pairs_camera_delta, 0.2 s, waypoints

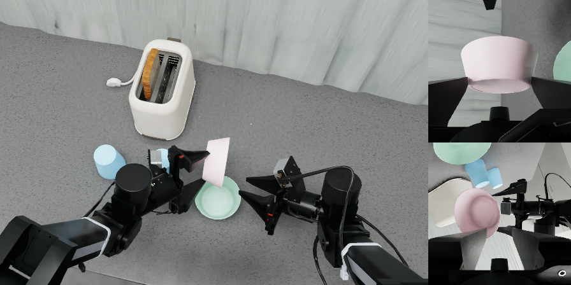R 69 93 808, -90 -26 35, -43 58 -69, 39. L -23 57 853, 76 -37 53, -10 74 66, 82. Camera 991, 2 -41 -91

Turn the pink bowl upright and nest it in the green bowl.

R: position x=-6 y=-8 z=-5 rotation rx=-1.0 ry=-1.5 rz=+3.4 grip=+1 | L: position x=+6 y=-10 z=-14 rotation rx=+3.6 ry=+2.1 rz=+0.2 grip=-10
